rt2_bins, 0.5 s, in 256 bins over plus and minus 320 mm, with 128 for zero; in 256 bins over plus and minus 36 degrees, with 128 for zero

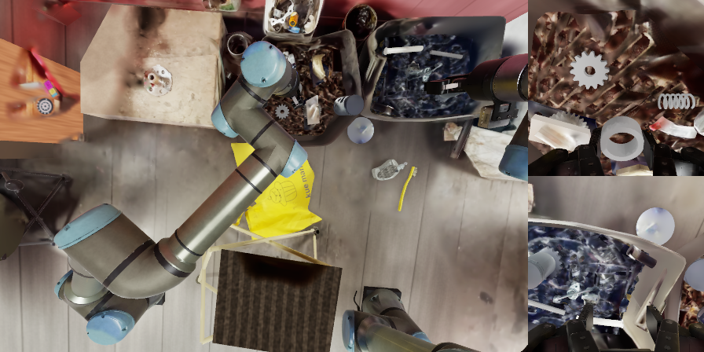R 770 -393 278, 24 6 -97, -26 97 0, 58. L 773 -45 151, 16 -29 -94, 87 50 0, 44. Camera 563 20 862, -10 1 -100, 7 -100 -2

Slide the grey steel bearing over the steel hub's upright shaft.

0 128 128 128 128 128 128 85 128 128 132 128 128 128 243
